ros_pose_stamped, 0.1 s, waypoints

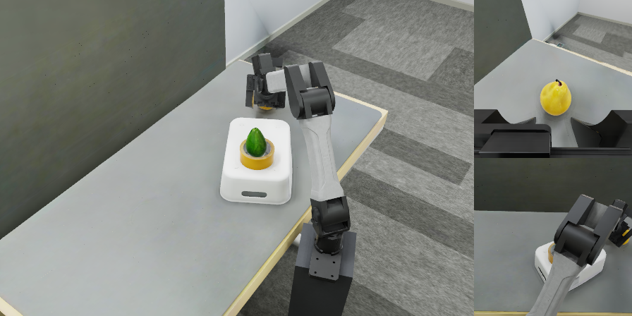R 266 -496 38, 15 -73 -66, -98 -18 -1, 74. Camera 45 759 979, 18 -71 -68, -97 -25 0
pose: {position: {x: 0.2663, y: -0.4965, z: 0.0376}, orientation: {x: 0.700, y: -0.585, z: 0.319, w: 0.257}}
gripper: {position: 0.0740}

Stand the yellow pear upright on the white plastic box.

pose: {position: {x: 0.2635, y: -0.4963, z: 0.0333}, orientation: {x: 0.702, y: -0.587, z: 0.311, w: 0.257}}
